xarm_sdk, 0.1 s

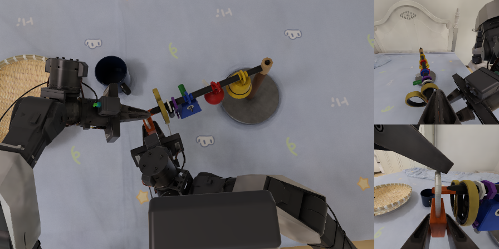R 364 103 183, 85 23 -47, 28 -96 4, 20. L 374 108 263, 1 -87 -50, -100 -1 -1, 0. Camera 168 32 1002, 23 -2 -97, -8 -100 0
right.set_servo_cartesian([364.5, 103.2, 183.3, 175.6, -62.0, 19.9])
right.set_gripper_position(179)
left.set_servo_cartesian([373.8, 108.3, 263.2, -178.3, -60.3, -91.0])
left.set_gripper_position(0)

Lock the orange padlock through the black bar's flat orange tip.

right.set_servo_cartesian([365.1, 102.4, 185.2, 176.0, -62.2, 19.7])
right.set_gripper_position(0)
left.set_servo_cartesian([373.5, 109.3, 253.0, -180.4, -59.8, -89.1])
